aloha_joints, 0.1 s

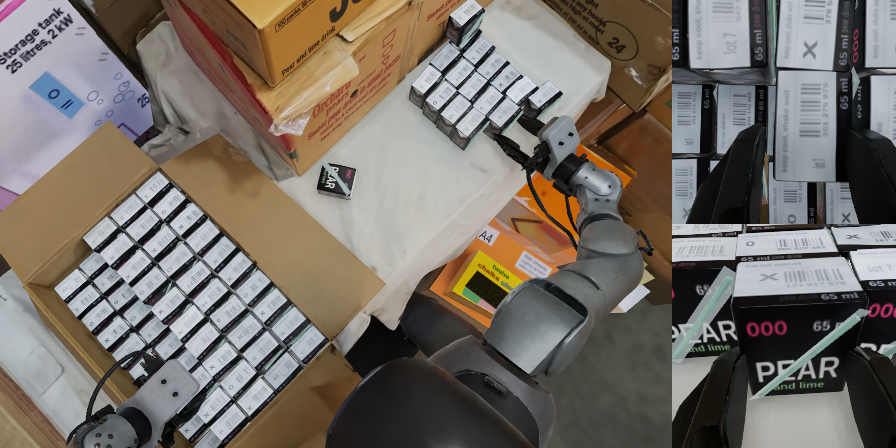R joints 10 -47 18 59 91 -47 55, 134 -444 40, 95 -14 -29, -15 -99 0, 40. L joints -83 83 -80 2 -37 7 -71, 257 171 108, -9 -48 -87, -99 12 4, 33. Camera 155 -19 854, 12 -15 -98, -78 -63 0
[-1.443, 1.445, -1.391, 0.036, -0.638, 0.128, -1.231, 0.41, 0.180, -0.828, 0.315, 1.035, 1.595, -0.821, 0.963, 0.49]

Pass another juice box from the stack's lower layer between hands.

[-1.466, 1.451, -1.384, 0.036, -0.647, 0.135, -1.261, 0.41, 0.277, -0.884, 0.314, 0.890, 1.595, -0.826, 0.885, 0.44]
